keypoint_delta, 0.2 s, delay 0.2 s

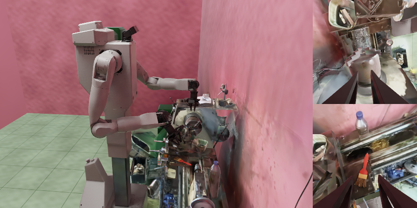R 164 837 1492, 59 79 -19, -43 11 -89, 45. L 299 710 1802, -4 99 -14, -95 1 32, 22. Base. Head 5 60. Camera 1024, 0 34 94, 100 0 0

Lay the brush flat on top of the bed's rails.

R501508531489512488471507486 L500500499495499502504499499 B500500500 E500500
